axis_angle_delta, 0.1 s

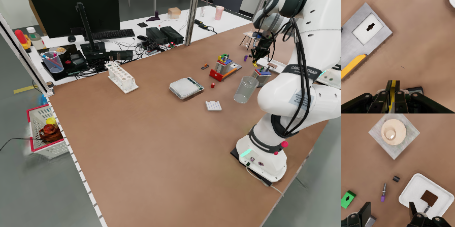R 534 -347 311, 0 0 -100, -76 -64 0, 66. L 371 -46 123, 3 -2 -100, -59 -80 -1, 9. Camera 4 1103 672, 47 -47 -75, -64 -76 8

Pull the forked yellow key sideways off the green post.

right position: 0.0 0.0 0.0; rotation: 0.53 0.18 0.83 0.1; gripper: 6.7
left position: 1.7 -3.2 -2.4; rotation: 0.07 0.15 -0.99 9.2; gripper: 0.0
